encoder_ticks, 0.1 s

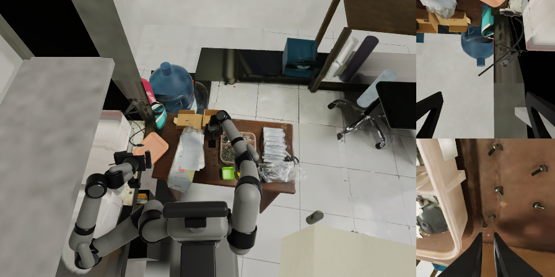R joints -42 5 -30 -55 -82 -58 -77, 550 -91 33, 11 -23 -97, 14 97 -21, 12. L joints 50 72 126 -142 8 -67 -70, 277 252 379, 79 1 -62, -1 100 0, 89. Camera -145 -37 1281, 47 0 -88, -1 -100 0
1565,2104,1711,1427,1116,1387,1174,12,2612,2869,3482,432,2141,1288,1246,89

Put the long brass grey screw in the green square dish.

1562,2090,1723,1462,1070,1384,1209,12,2612,2869,3482,432,2141,1288,1246,89
